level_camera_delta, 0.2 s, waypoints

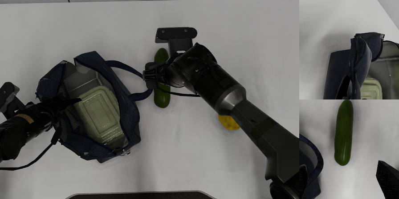R 50 762 364, -12 92 37, 99 8 12, 82. L -213 804 304, 26 76 60, 71 -57 42, 11. Camera 940, 0 93 37, 100 0 0

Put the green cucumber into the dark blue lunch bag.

R515516526502509506496 L500500500500500500489
